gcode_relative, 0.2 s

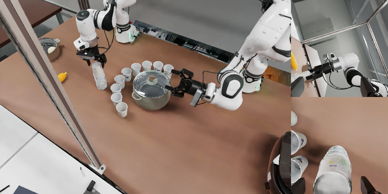R 525 -346 199, 1 0 -100, 35 -94 0, 89. L 531 162 378, 24 -95 18, -33 9 94, 89. Camera 1142 422 1090, -51 -33 -80, -53 85 -1

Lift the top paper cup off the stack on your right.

T1 G91 G1 X-0.1 Y0.3 Z-0.1 A0.0 B0.0 C0.0 S85.1
T2 G91 G1 X0.0 Y0.0 Z0.0 A0.0 B0.0 C0.0 S89.6
